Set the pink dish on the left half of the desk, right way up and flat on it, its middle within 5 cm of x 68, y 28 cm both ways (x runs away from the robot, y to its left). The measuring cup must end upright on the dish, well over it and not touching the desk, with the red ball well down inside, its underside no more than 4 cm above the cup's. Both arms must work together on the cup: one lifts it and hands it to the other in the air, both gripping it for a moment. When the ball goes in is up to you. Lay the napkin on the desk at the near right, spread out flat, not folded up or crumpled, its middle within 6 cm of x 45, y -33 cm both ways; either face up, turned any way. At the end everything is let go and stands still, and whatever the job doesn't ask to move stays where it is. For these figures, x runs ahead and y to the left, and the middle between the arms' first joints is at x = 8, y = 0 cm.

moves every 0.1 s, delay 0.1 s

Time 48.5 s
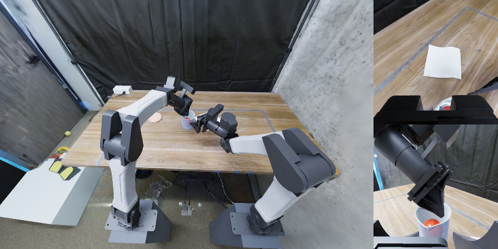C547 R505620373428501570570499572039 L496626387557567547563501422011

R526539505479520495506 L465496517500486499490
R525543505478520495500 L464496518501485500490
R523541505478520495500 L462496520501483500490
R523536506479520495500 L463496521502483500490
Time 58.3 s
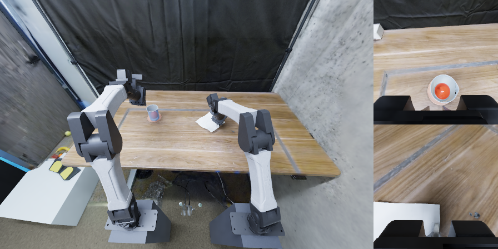C547 R552654393547577543569498428007 L431620400511567573599499487024

R498487498 L496489480
R497489498 L495488481
R497489497 L495488481
R498489498 L495488481
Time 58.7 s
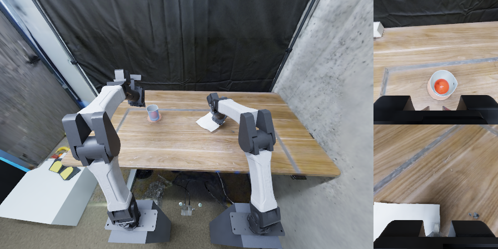C547 R552654393547577544569499428007 L431619397511567573599499486024

R497489498 L495488482
R497489498 L495489483
R498489498 L496491486
R497489498 L496493487
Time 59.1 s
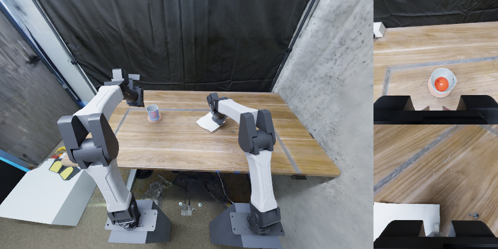C547 R552654393547577544569499428007 L430617395511567573599499486024

R497489498 L496494489
R498489498 L497494489
R497489498 L496494489
R497489498 L496493489
R498489498 L496493489
R497489498 L496493490
R497489498 L496493490
R497489498 L496493490
R498489498 L496493490
R497489498 L496493490
R497490498 L497493491
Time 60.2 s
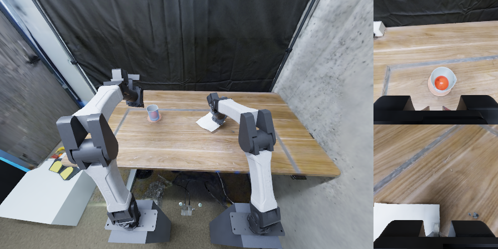C547 R552653393547577544569499428007 L430617394511568573599499487024

R497492498 L498495494
R498494498 L500499496
R497494498 L500503498
R497494498 L500504498
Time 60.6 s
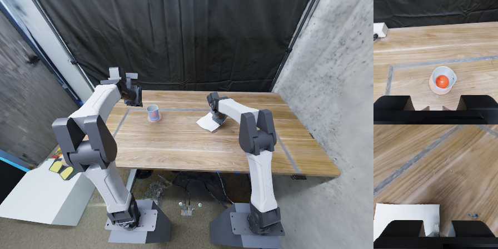C547 R552653393547576544569499428007 L429615393510567573599499487024

R497494498 L500503499
R498493498 L500502499
R497493498
R497493498
R497493499
R497493499
R497493499
R497493499
R501493495
R505493492
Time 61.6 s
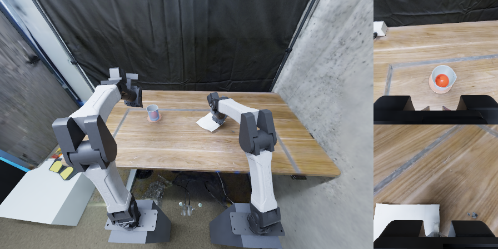C547 R552653392547577544569499428007 L429615393510568573599499487024

R516494484
R525494482
R532494480503499502494
R533493482504499502494
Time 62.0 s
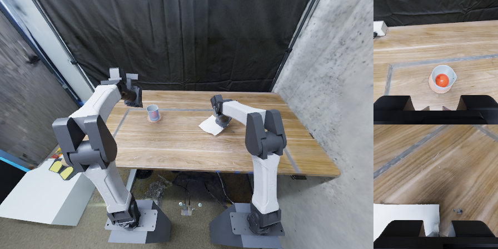C547 R560653382548578540569495428007 L429615392510568573599499487024

R521492493506498502494
R519493493506498502494
R520495491506498502494
R516496492504498502494
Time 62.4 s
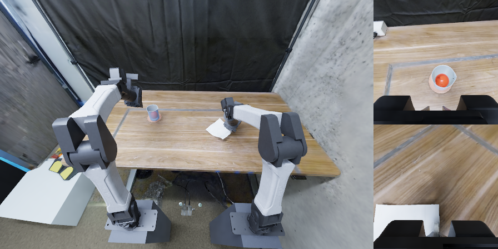C547 R568652376547578542569496428007 L429615392510568573599499487024

R522496490504498501494
R524495490505498501494
R518497490504498501494
R522496488504498501494
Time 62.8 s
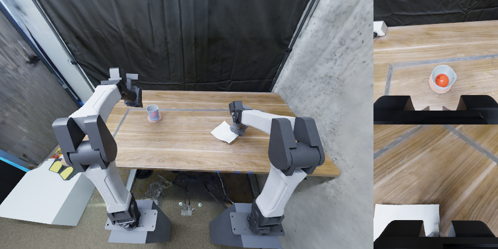C547 R577652368548578541569496428007 L429615392510568573599499487024

R523495489505498501494
R519497491504498501494
R522496489504498501494
R524496488504497501494
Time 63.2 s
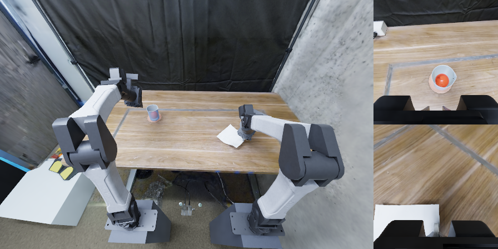C547 R584651362548578542569497427007 L429615392510568573599499487024

R519498489503497501494
R522498488503498501494
R522499489504497501494
R521503487503497501494
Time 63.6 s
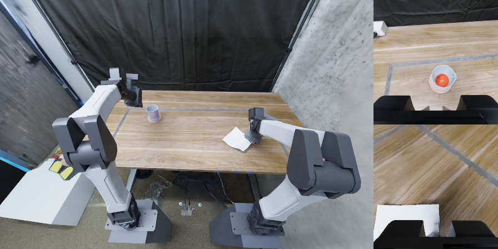C547 R592652356547578542569498427007 L429615392510568573599499487024

R521505488503497500494
R516507494503497500494
R513509497504496500494
R513509497504497500494
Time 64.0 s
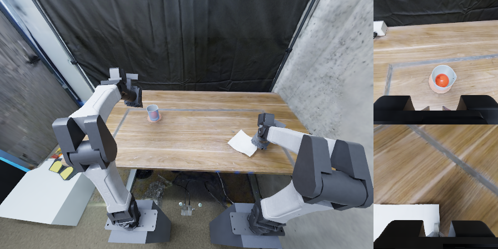C547 R598655349547578541569497427007 L429615392510568573599499487024

R514508497504497500494
R510503501504498500494
R505499506505498499494
R501496509505498499526
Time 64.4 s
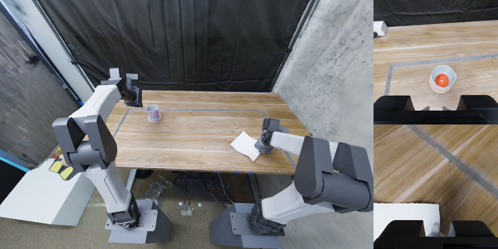C547 R602658346546578541569498428007 L429615392510568573599499487024

R500497508504498500526
R499497507503498500523
R499498506503498500500
R500498506503499500500
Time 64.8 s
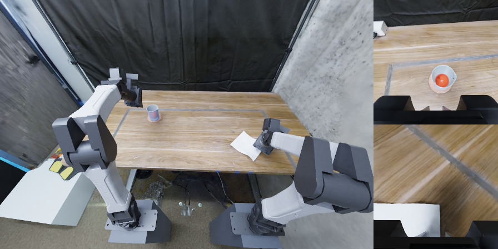C547 R602657347546578543570498428033 L429615392510568573599499487024

R500498506503499500500
R499498506
R499498506
R500498505
R499493505
R499488505
R499475505
R499464504
R497448502
